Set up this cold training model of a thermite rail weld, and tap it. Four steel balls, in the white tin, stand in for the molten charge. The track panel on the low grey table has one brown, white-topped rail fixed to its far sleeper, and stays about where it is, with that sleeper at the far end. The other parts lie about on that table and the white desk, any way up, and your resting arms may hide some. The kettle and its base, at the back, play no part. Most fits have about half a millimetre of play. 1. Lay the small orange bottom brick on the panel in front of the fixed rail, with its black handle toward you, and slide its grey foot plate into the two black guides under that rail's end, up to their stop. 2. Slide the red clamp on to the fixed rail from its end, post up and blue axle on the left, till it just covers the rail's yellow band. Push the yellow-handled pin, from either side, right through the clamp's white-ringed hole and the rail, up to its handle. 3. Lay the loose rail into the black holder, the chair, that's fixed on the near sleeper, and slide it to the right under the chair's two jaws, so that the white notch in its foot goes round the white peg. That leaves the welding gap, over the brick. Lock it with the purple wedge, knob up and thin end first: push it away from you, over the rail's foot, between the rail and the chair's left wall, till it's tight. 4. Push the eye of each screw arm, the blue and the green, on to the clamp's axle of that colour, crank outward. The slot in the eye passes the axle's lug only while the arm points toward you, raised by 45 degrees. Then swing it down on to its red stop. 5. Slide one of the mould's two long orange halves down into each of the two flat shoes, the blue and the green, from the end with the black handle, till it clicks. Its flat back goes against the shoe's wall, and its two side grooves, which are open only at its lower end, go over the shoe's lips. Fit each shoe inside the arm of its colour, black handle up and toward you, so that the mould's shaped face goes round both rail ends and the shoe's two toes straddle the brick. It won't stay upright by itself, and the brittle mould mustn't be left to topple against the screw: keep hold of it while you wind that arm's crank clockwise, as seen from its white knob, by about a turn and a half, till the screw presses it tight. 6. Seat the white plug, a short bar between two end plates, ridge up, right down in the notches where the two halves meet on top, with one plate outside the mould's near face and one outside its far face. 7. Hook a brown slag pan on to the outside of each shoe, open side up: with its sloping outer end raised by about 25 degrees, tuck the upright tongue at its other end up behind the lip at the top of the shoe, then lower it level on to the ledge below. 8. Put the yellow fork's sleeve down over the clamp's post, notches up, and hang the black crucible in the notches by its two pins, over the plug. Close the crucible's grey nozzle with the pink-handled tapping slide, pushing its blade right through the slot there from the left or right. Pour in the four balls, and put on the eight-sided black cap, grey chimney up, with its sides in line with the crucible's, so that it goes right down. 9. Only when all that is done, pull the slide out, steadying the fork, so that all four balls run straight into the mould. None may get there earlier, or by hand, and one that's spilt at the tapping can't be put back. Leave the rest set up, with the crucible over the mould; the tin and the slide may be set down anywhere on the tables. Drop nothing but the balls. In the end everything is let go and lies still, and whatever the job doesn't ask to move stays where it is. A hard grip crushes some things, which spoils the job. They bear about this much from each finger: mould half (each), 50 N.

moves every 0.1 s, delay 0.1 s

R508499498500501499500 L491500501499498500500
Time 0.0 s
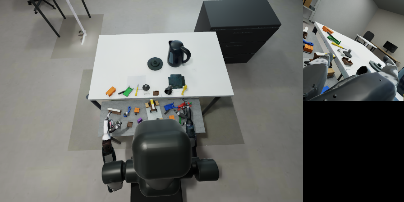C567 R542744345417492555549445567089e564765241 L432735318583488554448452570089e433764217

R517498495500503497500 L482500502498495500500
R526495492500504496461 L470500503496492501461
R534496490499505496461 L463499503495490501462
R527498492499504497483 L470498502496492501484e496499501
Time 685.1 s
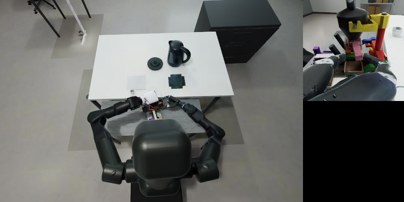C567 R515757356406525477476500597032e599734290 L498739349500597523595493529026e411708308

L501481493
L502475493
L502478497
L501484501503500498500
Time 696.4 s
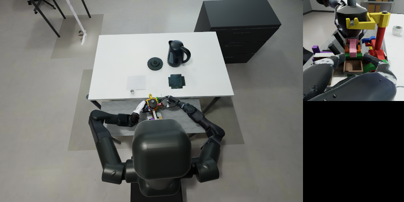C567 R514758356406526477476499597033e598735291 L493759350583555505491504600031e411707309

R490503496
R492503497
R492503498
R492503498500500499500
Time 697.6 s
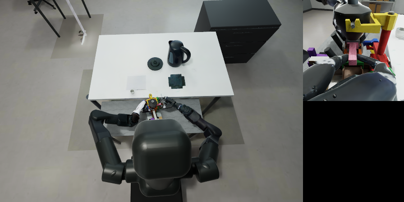C567 R508759354407527477475498597011e595737291 L493759350583555505491504600031e411707309

R500500500500500500494
R501501501500500500494
hold
R501500500
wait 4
R502499501
R503497502
R504497502499499500493
R505498502
R506498502
R507498503
R506499502
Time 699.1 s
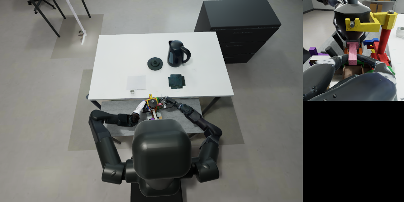C567 R509759354407527476474499597012e595736291 L493759350583555505492504600031e411707309

R504500501
R502500501
R502499501
R502499501
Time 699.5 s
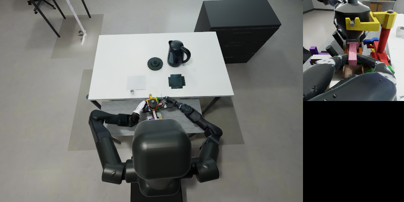C567 R510759354407527475474499597012e596736292 L493759350583555505492504600031e411707309

hold
hold
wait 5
R505499501
R511499502
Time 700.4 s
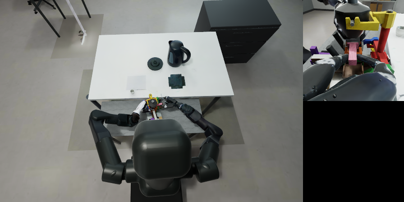C567 R511759355407527475474499597012e596735291 L493759350583555505492504600031e411707309

R515499503
R516499504499500500493
R510499503
R508499502
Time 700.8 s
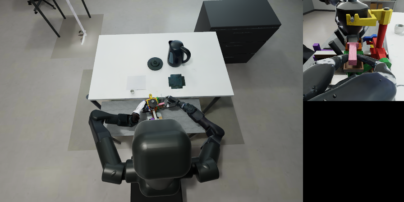C567 R516759356407527475474500597012e598734291 L493759350583555505492504600031e411707309

R507499501
R508499502
R505499501
R504499501
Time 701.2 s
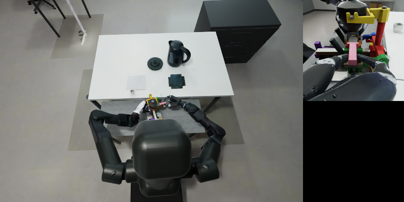C567 R518759357407527475474500597012e599733291 L493759350583555505492504600031e411707309

R505499500
R507499501
R505499501
R502500500
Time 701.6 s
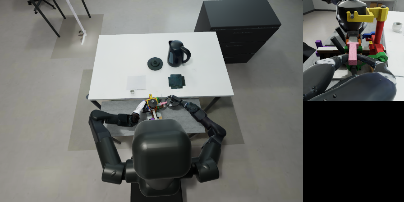C567 R521759357407527475474500597012e600733291 L493759350583555505492504600031e411707309

hold
hold
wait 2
L500501500500500500515
L501501500500500500515
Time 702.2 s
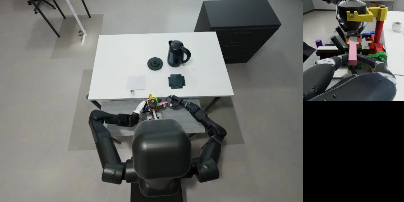C567 R521759358407527475474500597012e600733291 L493759350583555505492504600031e411707309

L500500499500500500516
L500499499500500500508
L500500499500500500505
L499500499
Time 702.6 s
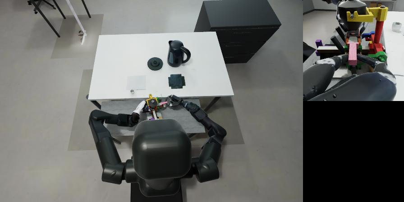C567 R521759358407527475474500597012e600733291 L493759350583555505491504600037e411707309

L496497499
L494495498e495490501
L489492499e492487499
L486490500
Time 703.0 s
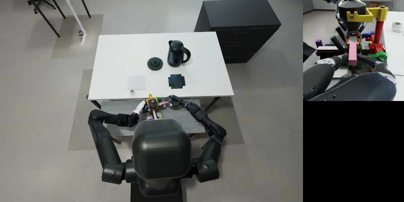C567 R521759358407527475474500597012e600733291 L492758349583555505492504600037e410705309

L484489501
L485490500
L485489499
L484489499
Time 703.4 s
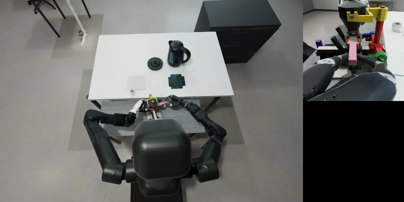C567 R521759358407527475474500597012e600733291 L487754349583555505491504600037e405701307

L484489499
L484489500
L490493500
L496497500
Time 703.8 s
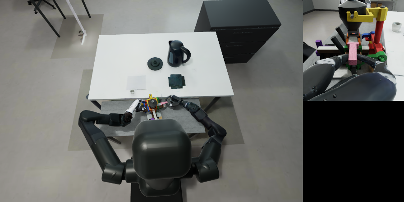C567 R521759358407527475474500597012e600733291 L481751349583555506491504599037e400697305

hold
hold
hold
hold
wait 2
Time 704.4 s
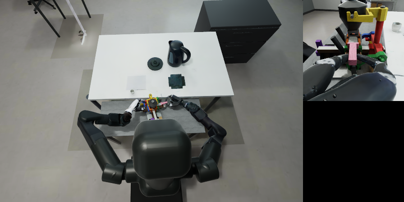C567 R521759358407527475474500597012e600733291 L481750349583555505491504599037e399696304

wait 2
R504499505499507500493 L491498497502499498500
R508498509499515501493 L482496494504497496500
R510499508498517501493 L469497491505493495500
R512503504497516500493 L462499488506492495500
R510504502498512500493 L468501489504493496500e472519469
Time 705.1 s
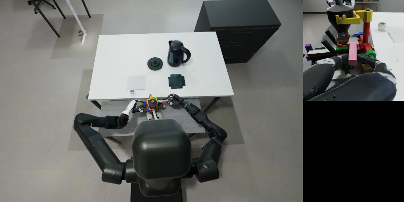C567 R523757362404526492492501600012e601734288 L474747347586549513488496599037e394698299

R510504502499510500493 L467502488504492496510e472522464
R512505504499512499493 L465499487506491495510
R512505505499512498493 L462501485506490495506
R511505504499512499493e504499496 L462500485506490495500e476518458
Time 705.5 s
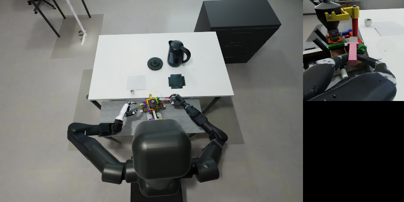C567 R528758364404527508509501600012e603736284 L462745342587543525478488597044e384703286

R511506505499513498493e504497498 L462499485506491495500e477519454
R511506505500511497493 L461500485506490495500
R510503505500511498493 L461502485506490495500
R511504506499513498493 L461500486507491496500
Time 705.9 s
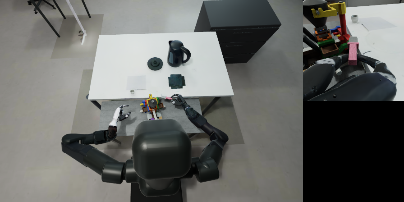C567 R532759367408529525526500597012e603737283 L450742336586533539467479592044e377708271

R509505505499512498493e500498502 L461500487507491497500e487511458
R506504504499511499493e500496506 L459500488508491497500e489511457
R507502505499511498493 L459501487508490497500
R509497508500512498493 L460502487507491498500
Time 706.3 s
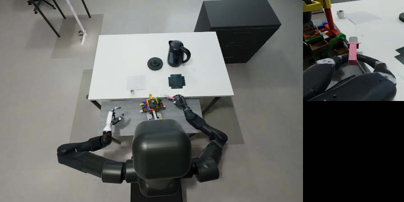C567 R537762370414532540543501590012e603737283 L437739331584522551457469585044e374711258

R508497508499512500493 L460500488507491497500
R506499507499512501493e496496510 L459498489507490496500
R506500507499512501493e497493512 L460498489507490496500e499511462
R509499511500512500493 L461498487507490496500
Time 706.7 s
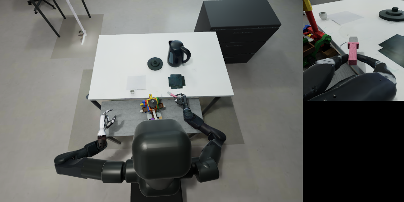C567 R541762373423533554558503581012e601738284 L423736326579511561447461575044e373714244

R514497515501515501493 L462499485506490495500
R509499511500511501493 L472503487503492496500
R507505510500511502493 L474504487502492496500
R512506513501514502493 L477503488502493496500
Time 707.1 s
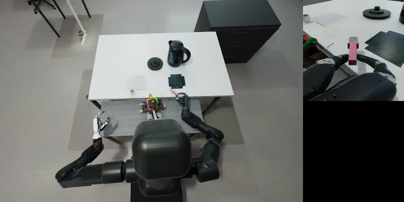C567 R546761378433532567571502570012e597738287 L413734322573502568439458567044e376722228

R510506511501512501493e486505506 L481503490502493497500e520524467
R505507507501508501493e488505505 L488504494500495498500
R504507506501506501493 L494504497
R505509505500506500493 L497502499e510511490
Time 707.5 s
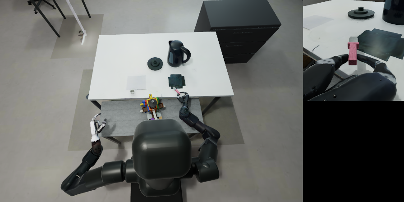C567 R551764382443530576581503559012e593741288 L408734319570497571434458563044e382729218

R503508503500505500493 L498503500e513514488
R501507502 L496503499
R500507501 L496503499
R500508500e492509494 L498502500
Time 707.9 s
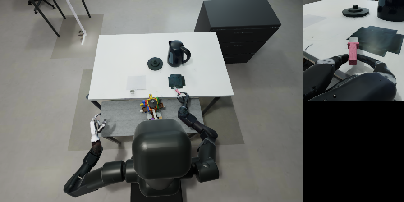C567 R552766383447530580584503555012e590742288 L408734319570498572434458563044e385732216

R499509500e491510493 Le514514490
R498511498 Le516517489
R498509497 L498500499
R498504498
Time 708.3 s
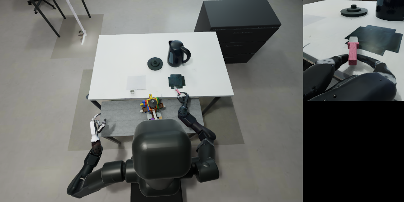C567 R552768384448529580584503554012e588744287 L407735319569498572434459562044e388735214

hold
hold
hold
hold
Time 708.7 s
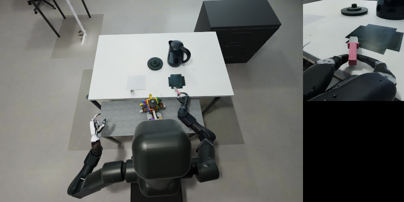C567 R552768383448529580584503554012e587745287 L407735319569498572434458562044e388735214

hold
hold
hold
R500502500
R500504500
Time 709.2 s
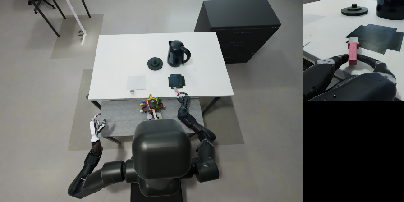C567 R552769383448529580584503554012e587745286 L407735319569498572434458562044e389736213

R500506500
R499506500
R499506500
R499506500e493507495
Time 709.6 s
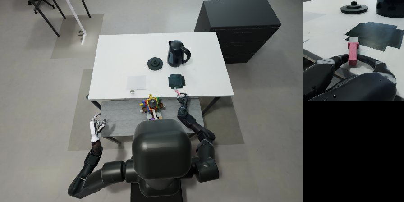C567 R552771383448530580584503554012e587745286 L407735319569498572434458562044e389736213

R499504499e494506495
R499504498
R499502499
hold
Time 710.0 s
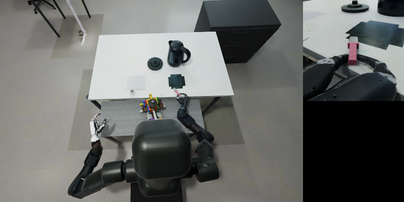C567 R551772383447529580584502554012e585747285 L407735319569498572434458562044e389736213

hold
R500500499500500500524
R500500499500500500524
R500500499500500500515
R500500500500500500505
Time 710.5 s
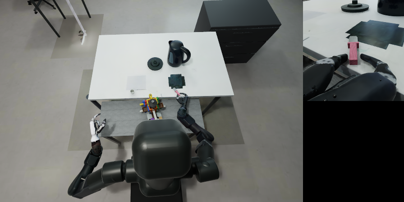C567 R552772383448529580584503554023e585747285 L407735319569498572434458562044e389736213

R501498496
R503496492
R505495485
R509495480e511506480
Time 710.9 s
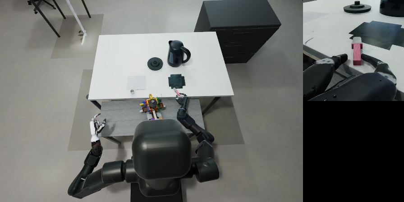C567 R550771381446529579583503555025e586747283 L407735319569498572434458562044e389736213

R515491474503499498500e517506473
R520487470505498497500
R518493477503499497500
R524488474506498495500
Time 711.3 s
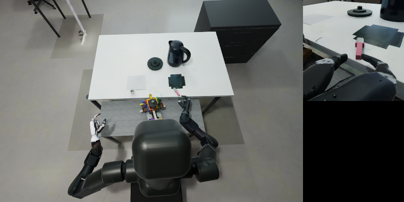C567 R554767372445526579582500557025e593749275 L407735319569498572434458562044e389736213

R527479467511496493500
R532474460513495492500e534494452
R536480457510495492500e531493447
R535482455510496493500
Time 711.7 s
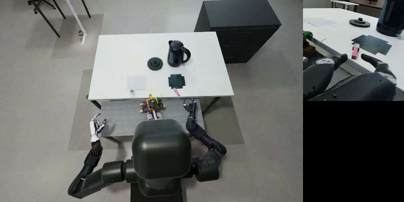C567 R563756362442518580578483560025e604746264 L407735319569498572434458562044e389736213

R534481455510496493500
R533480457510495492500
R534478458510495491500e524479451
R534478458510495491500e519479450
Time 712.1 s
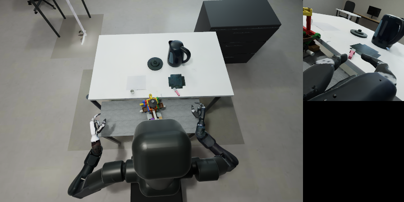C567 R575746347438508578572467561025e615741247 L407735319569498572434458562044e389736213

R533481456510496493500
R530485459508496493500
R526486464507496493500
R518493479503498495500e504488476
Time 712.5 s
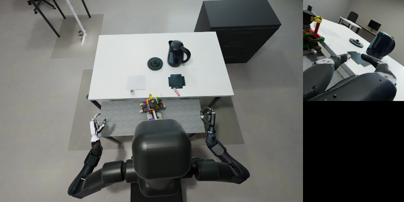C567 R586737333433500574565452559025e622733233 L407735319569498572434458562044e389736213

R508500491500500497500e499498486
R503503496
R499502498
hold
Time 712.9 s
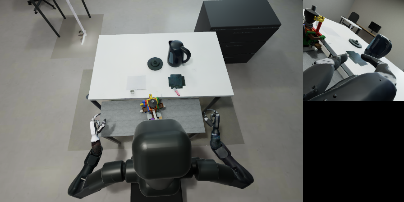C567 R589735329432501574563448558025e623731228 L407735319569498572434458562044e389736213

hold
hold
hold
hold
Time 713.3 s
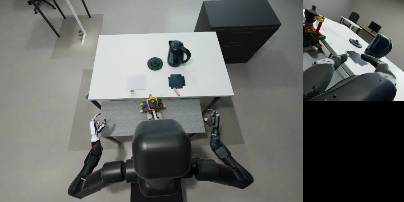C567 R589735329432501574562448558025e623731228 L407735319569498572434458562044e389736213

hold
hold
hold
hold
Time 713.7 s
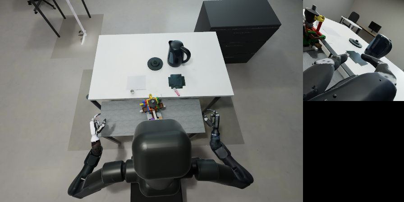C567 R589735329432501574562448558025e623731228 L407735319569498572434458562044e389736213

hold
hold
hold
hold
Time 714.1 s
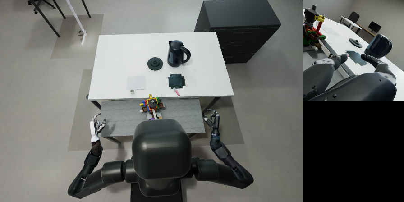C567 R589735329432501574562448558025e623731228 L407735319569498572434458562045e389736213

done
